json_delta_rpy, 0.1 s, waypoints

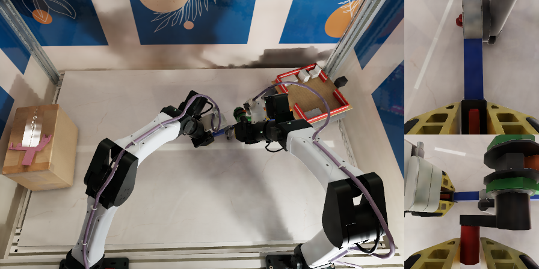R 397 -143 120, 40 54 -75, 37 -84 -40, 14. L 424 -46 42, 19 -48 -86, -93 -36 0, 18. Camera -37 -10 905, 48 -1 -88, -2 -100 0

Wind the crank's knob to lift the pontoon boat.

{"right": {"position": {"x": 5.8, "y": -3.9, "z": -14.8}, "rotation": {"roll": -2.8, "pitch": -0.8, "yaw": -2.7}, "grip": 0.00}, "left": {"position": {"x": -1.1, "y": 1.6, "z": -0.8}, "rotation": {"roll": 0.2, "pitch": 0.4, "yaw": 0.0}, "grip": 0.07}}
